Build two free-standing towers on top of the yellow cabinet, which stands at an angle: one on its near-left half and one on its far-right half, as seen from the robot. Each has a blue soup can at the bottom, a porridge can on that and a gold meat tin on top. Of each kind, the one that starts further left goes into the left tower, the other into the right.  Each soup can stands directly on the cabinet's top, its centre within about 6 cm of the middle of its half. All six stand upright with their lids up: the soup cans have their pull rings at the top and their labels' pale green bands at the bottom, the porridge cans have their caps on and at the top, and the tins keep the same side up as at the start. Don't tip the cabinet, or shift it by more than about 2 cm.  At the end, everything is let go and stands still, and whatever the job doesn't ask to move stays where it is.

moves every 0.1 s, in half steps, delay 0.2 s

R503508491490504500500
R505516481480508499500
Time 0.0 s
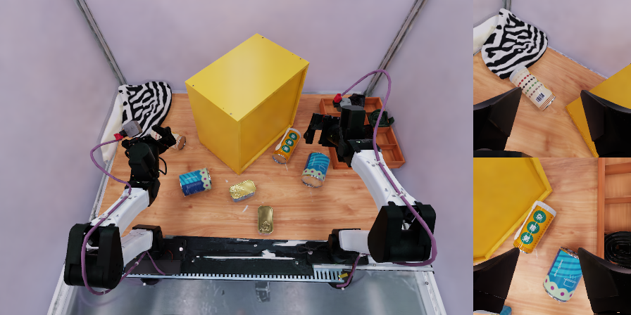C559 R569687388484558580598521505089 L425681387480507598589461521089

R509522466461518498500
R514520459449526496500
R517516451436532494500
R519524438428538493500
R521538426420540490500
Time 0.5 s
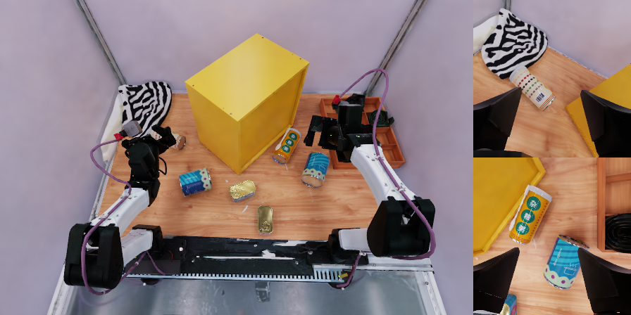C559 R570691384489574567598520493089 L425681387480507598589461521089

R520548418415542489500
R519552424425536489500
R516552433435532488500
R514552445456522489500
R510548460472516490500
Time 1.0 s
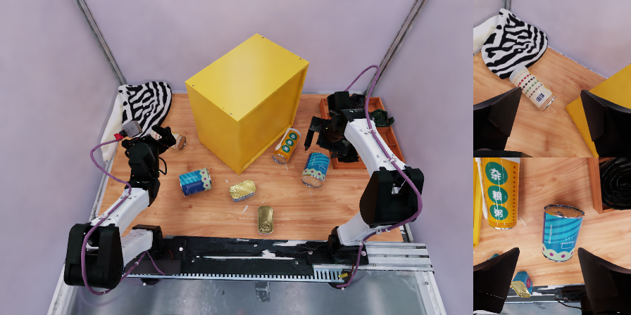C559 R572699376501595532595509469089 L425681387480507598589461521089

R508530476487510492500
R505518483491506493500
R505508491495504495500
R505504495497502494500
R505504495497502494500
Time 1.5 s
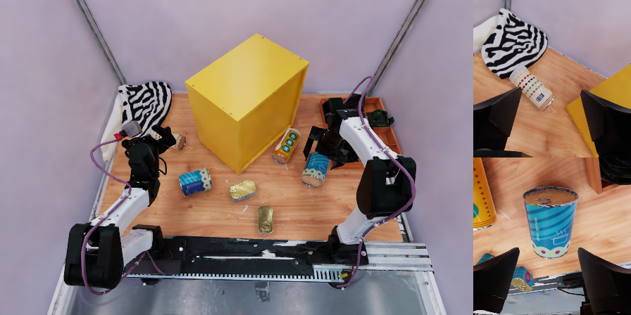C559 R573706370505598517592502462089 L425681387480507598589461521089

R505504495497502494500
R503504495497502494500
R503504495
R501502496
R501502496
R501500496
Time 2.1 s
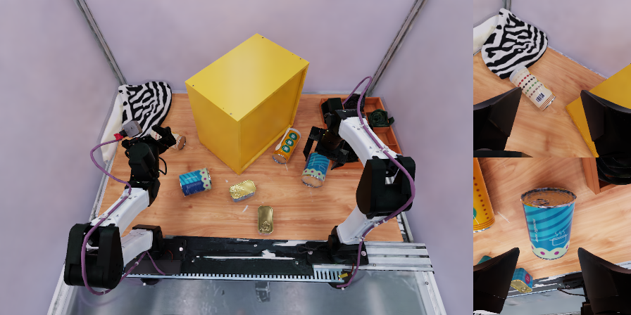C559 R574706370507598517592500461089 L425681387480507598589461521089

R499500496
hold
hold
hold
hold
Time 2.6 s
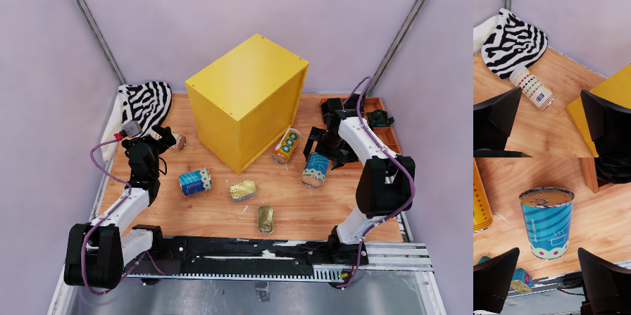C559 R574706369508598516592499461089 L425681387480507598589461521089

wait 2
R499522504
R497544507502500502500
R497568507
R498578512
R497576521508498501500
R496572527512498502500
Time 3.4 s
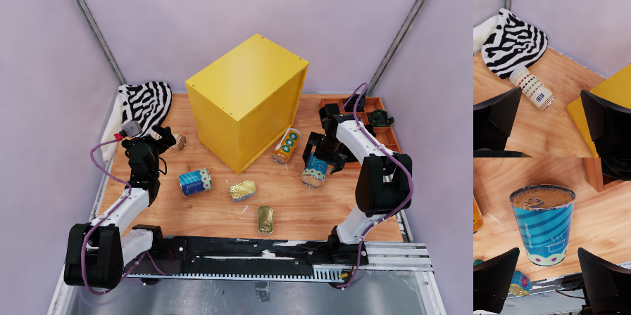C559 R574713367508599512592498461089 L425681387480507598589461521089

R501570520508498499500
R504566516508500499500
R505542517508498499500
R505520517510498498500
R503504520510498498500
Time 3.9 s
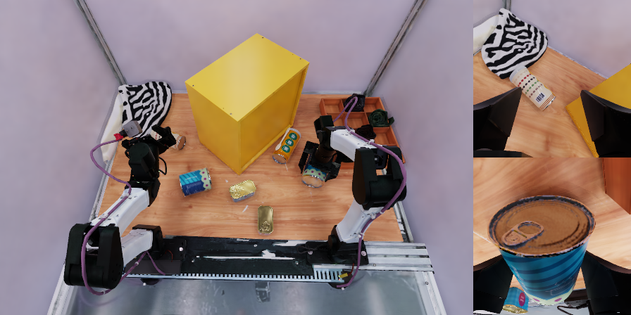C559 R573727367507599512592499460089 L425681387480507598589461521089

R503498520508498499500
R504498514506498499500
R504498512
R504498512
R503498508
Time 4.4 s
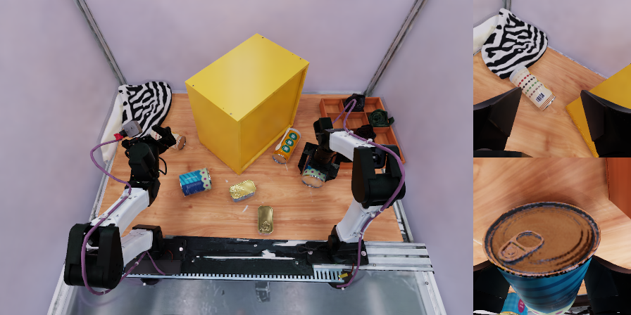C559 R573729368507599514592499460089 L425681387480507598589461521089

R503498506502500500478
R503498504502500500478
R500498502500500500484
R500500498500500500484
R499478504502500502484
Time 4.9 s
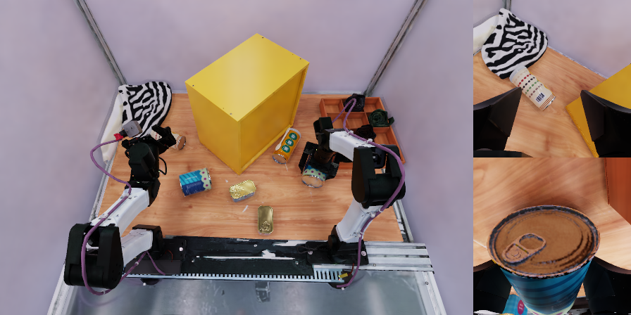C559 R574729369507599515592499461084 L425681387480507598589461521089

R499456508506500501490
R501434506504500501490
R499414504
R499404508504500501490
R498400512508500501490
R498416512510500500490
R497436507510500500490
R499450504508502501490
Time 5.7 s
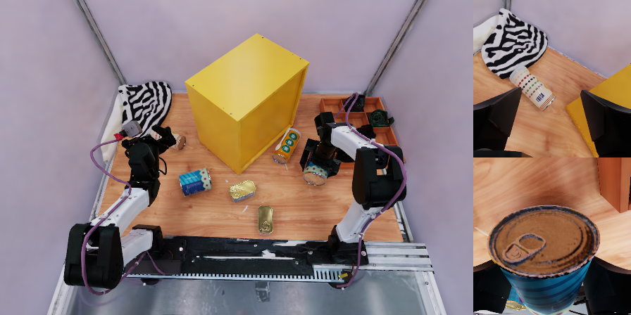C559 R574722369508599512592498462084 L425681387480507598589461521089

R501454504508502501490
R499454508510502502490
R500454512512502502490
R498456514512500502490
R496466515510500502490
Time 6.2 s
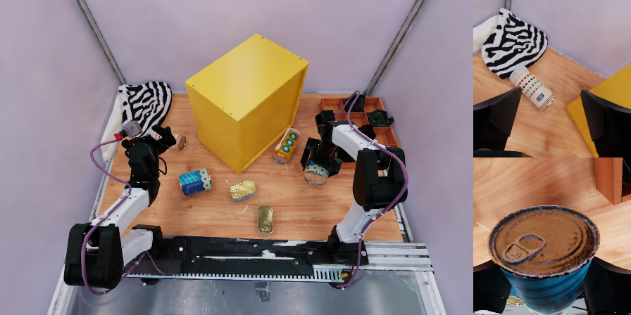C559 R574720368508599511592497462084 L425681387480507598589461521089

R498484510
hold
R499510496
R497510496
R498510498
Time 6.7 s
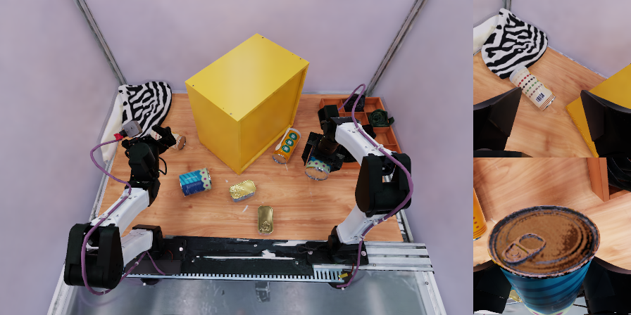C559 R574714370507598517592500461084 L425681387480507598589461521089

R498510498
R498510498
R498508498
R498508498
R498508498
R498508498
R494492503500500500490 L496504499494500503500
R491476505504498499490 L489506496489502506500
R480428525520492499490 L474504492479502511500
R467380546536486498490 L460492490474502516500
R454324570559480499490 L445472486469502519500
R448282585577478500490 L441462483465504524500
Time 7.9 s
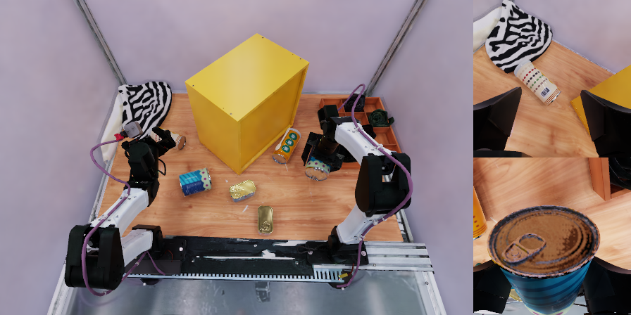C559 R572711371507598518593501463084 L422685386479516596590465526089

R457262586585478499490 L434466476455506525500
R466260582585480499490 L430476468447508526500
R472264581583480497490 L432482464445508525500
R472262583585480497490 L436488463445510523500
R471248586591480498490 L452498467452510518500
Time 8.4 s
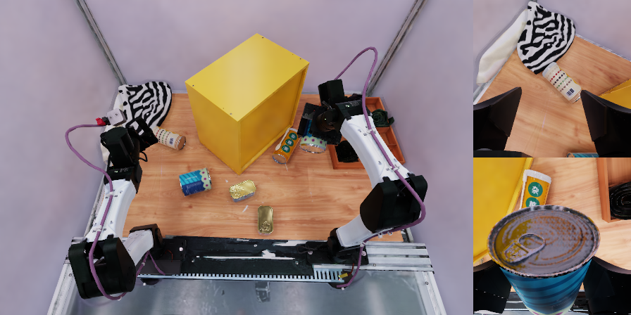C559 R562676385498582557597516480084 L406676383472532590593484534089

R465232586599480499490 L463500471462510514500
R460212591609480501490 L485500480475510510500
R452196595618480504490 L494494489487508506500
R442192598625480507490 L500488498494508503500
R435194601627480509490 L500480502
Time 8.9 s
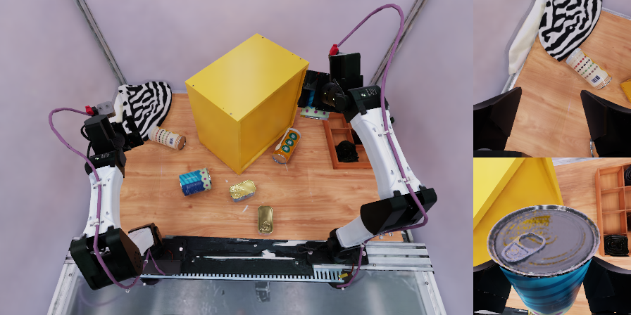C559 R557647395491559580598518498084 L399677378471549582594499535089

R418222608625478509490 L499476506
R406242610623478509490 L497474507505504503500
R396280609619478510490 L497476509507502503500
R391302606615478510490 L499486504
R397340591609480511490 L498494502
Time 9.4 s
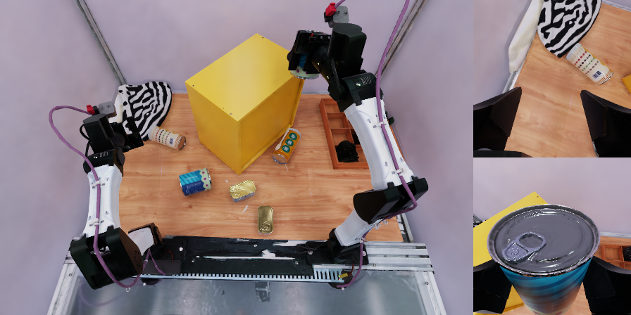C559 R542618418477513596597512522084 L399676378472551582595500532089

R403364576603482514490 L498496502
R428396542589486514490 L498496502
R448424516575488515490 L500496502
R472424490563492514490 L500496502
R489410479557496515490 L500496502
